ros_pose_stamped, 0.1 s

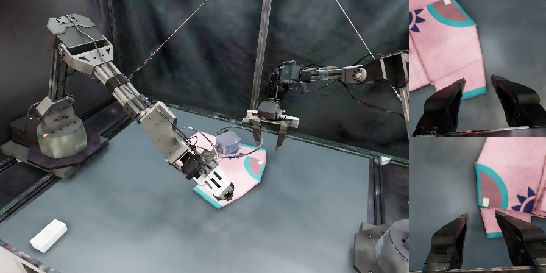R 248 -105 54, -43 -6 -90, -3 100 -5, 45. L 36 -44 41, 51 -33 -79, -53 -85 2, 45. Camera -472 -222 588, 74 34 -57, 43 -90 2
right_pose: {position: {x: 0.2482, y: -0.1048, z: 0.0535}, orientation: {x: 0.010, y: -0.975, z: 0.029, w: 0.221}}
right_gripper: {position: 0.0452}
left_pose: {position: {x: 0.0362, y: -0.0440, z: 0.0414}, orientation: {x: 0.911, y: -0.257, z: 0.307, w: 0.096}}
left_gripper: {position: 0.0447}

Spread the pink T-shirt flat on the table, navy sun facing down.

right_pose: {position: {x: 0.2531, y: -0.0963, z: 0.0624}, orientation: {x: 0.034, y: -0.976, z: 0.021, w: 0.213}}
right_gripper: {position: 0.0441}
left_pose: {position: {x: 0.0351, y: -0.0518, z: 0.0548}, orientation: {x: 0.908, y: -0.248, z: 0.319, w: 0.105}}
left_gripper: {position: 0.0440}
